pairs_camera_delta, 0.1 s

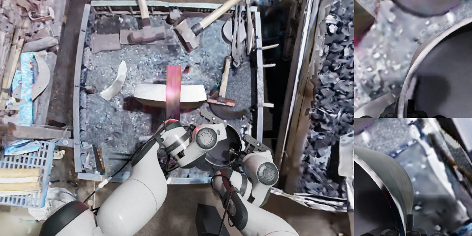R 284 173 996, 1 -1 100, 84 54 0, 7. L 118 73 1003, 8 2 100, 84 53 -8, 9. Camera 1160, 0 -8 -100

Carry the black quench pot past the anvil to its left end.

R: position x=+3 y=-6 z=-12 rotation rx=+1.1 ry=+0.0 rz=+0.1 grip=-6 | L: position x=+4 y=-6 z=-12 rotation rx=+0.0 ry=+0.4 rz=+0.3 grip=-9
